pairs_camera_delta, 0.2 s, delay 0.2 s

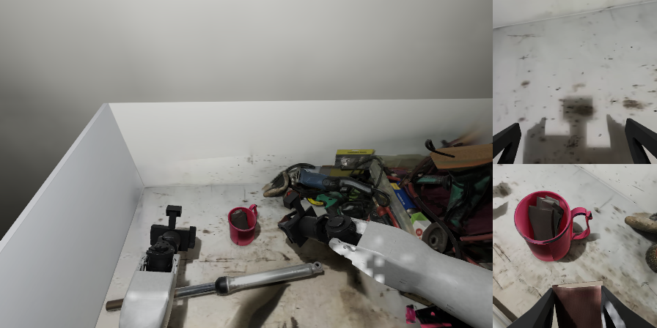R 120 181 757, -53 7 85, 70 -52 48, 38. L -233 219 819, -8 -10 99, 99 10 9, 89. Base. Camera 836, 1 -72 -69

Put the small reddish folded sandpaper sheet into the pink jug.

R: position x=-31 y=-21 z=+3 rotation rx=+4.4 ry=-0.5 rz=+7.1 grip=-10 | L: position x=+0 y=+0 z=+0 rotation rx=+0.1 ry=+0.0 rz=+0.0 grip=-1 | base forward=+0 left=+0 turn_left=+0.0
